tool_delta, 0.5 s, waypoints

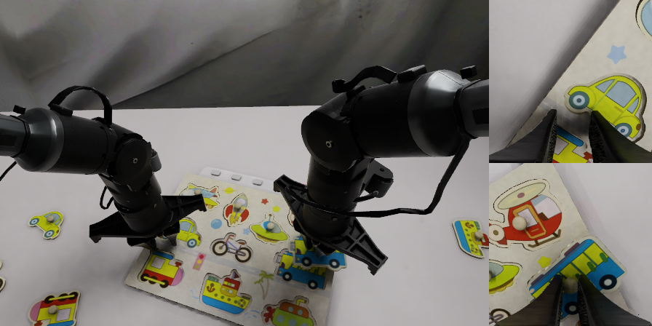R 93 407 272, 1 99 13, 65 9 -75, 11. L -144 448 314, 6 99 14, 96 -9 26, 25. Camera 477, -2 67 74, 100 3 0

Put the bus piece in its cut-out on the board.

R489491513501503528489 L499499502501499501501
